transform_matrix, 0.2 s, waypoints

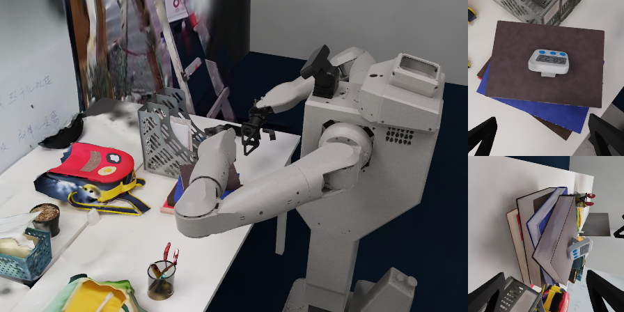R 447 -244 161, 0 90 -43, 0 43 90, 79. L 474 21 250, 34 -40 -85, -77 -64 0, 89. Base. Camera -179 1456 1360, 31 -77 -56, -93 -37 0
right matrix: -1.000 0.001 0.003 0.447 0.003 0.432 0.902 -0.244 0.000 0.902 -0.432 0.161; gripper: 0.079
left matrix: 0.539 -0.772 0.337 0.474 -0.659 -0.636 -0.402 0.021 0.524 -0.005 -0.851 0.250; gripper: 0.089
base: 0.000 0.000 0.000

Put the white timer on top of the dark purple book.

done
